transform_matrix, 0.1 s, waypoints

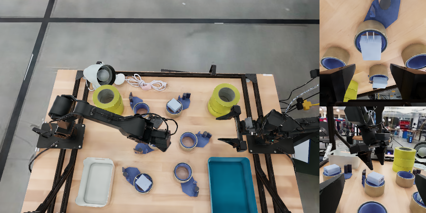R -17 -216 211, -5 100 0, 100 5 6, 80. L -17 50 122, 33 -25 -91, 59 80 -1, 66. Camera -305 20 1040, 42 1 -91, 2 -100 0
right matrix: -0.059 0.997 -0.048 -0.017 -0.002 0.048 0.999 -0.216 0.998 0.059 0.000 0.211; gripper: 0.080
left matrix: -0.735 0.594 0.326 -0.017 0.539 0.804 -0.250 0.050 -0.411 -0.008 -0.912 0.122; gripper: 0.066

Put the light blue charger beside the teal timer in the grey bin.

right matrix: -0.059 0.997 -0.049 -0.017 -0.001 0.049 0.999 -0.216 0.998 0.059 -0.001 0.211
left matrix: -0.776 0.559 0.291 -0.016 0.520 0.829 -0.206 0.045 -0.357 -0.008 -0.934 0.113
